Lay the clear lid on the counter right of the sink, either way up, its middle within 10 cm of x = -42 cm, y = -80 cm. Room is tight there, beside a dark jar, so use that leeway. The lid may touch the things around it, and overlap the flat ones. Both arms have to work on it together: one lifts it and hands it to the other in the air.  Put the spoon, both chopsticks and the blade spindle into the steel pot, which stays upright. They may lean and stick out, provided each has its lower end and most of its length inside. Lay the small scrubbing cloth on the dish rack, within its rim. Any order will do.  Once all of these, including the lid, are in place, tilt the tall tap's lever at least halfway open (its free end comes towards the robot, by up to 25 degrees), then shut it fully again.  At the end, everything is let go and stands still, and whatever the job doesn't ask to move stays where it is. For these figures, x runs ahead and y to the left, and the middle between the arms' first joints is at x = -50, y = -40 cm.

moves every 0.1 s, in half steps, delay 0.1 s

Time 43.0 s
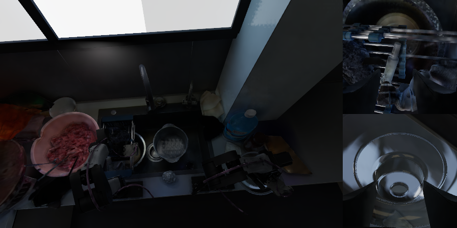C562 R603740289529594482419514443065 L428749320537591521508520402047

L494482515510502505500
L494482515510502505500
L494482515510502505500
L494482515510502505500
L495486514508502505500
L495490512
L497494508
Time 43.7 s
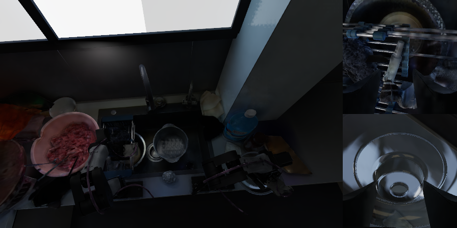C562 R603740289529594482419514443065 L427747321536590524508523403047

L497494508
L497494508
L495494508
L495494508
L497494508
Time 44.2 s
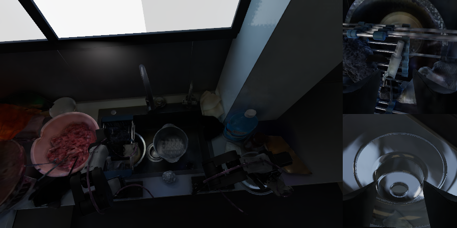C562 R603740289529594482419514443065 L427747321536590524507523403047

L497494508
L497494508
L495494508
L495494508
L501510510498506504483
L507526513496508504483
L511542513492510503490
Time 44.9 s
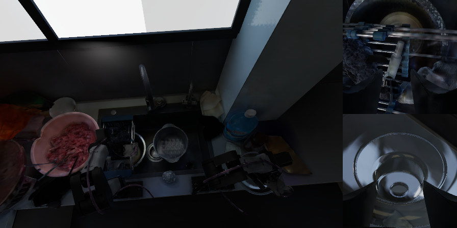C562 R603740289529594482419514443065 L428748321536590524507523403036

L511550507488510503500
L508554499486506503500
L503554494486504503500
L501548492486502503500
L501544492486502503500
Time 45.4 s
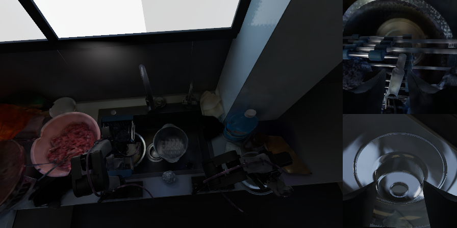C562 R603740289529594482419514443065 L430757324538591517501518402031

L501536494490502503500
L498530496492502503500
L496520496493502505500
L497514494493500505500
L496506498498500504500
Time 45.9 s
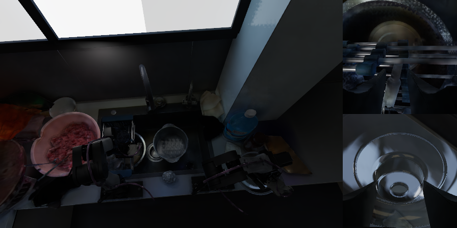C562 R603740289529594482419514443065 L430762323539591513501514401031

L494500501500500504500
L494500499
L494500499
L496500502
L496500502
L496500502
L496500502
L496500502
L494500501
L494500501
L496500502
L496500502
L496500502
L496500502
L496500502502502502469
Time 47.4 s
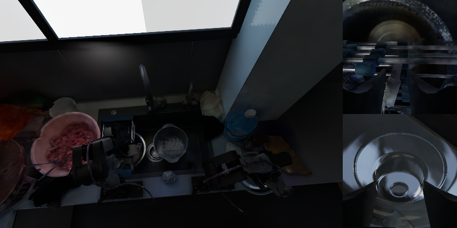C562 R603740289529594482419514443065 L430762323538591513500514401031

L496500502502502502469
L496500500500502502482
L498500500500500502483
L498500502500500502483
hold
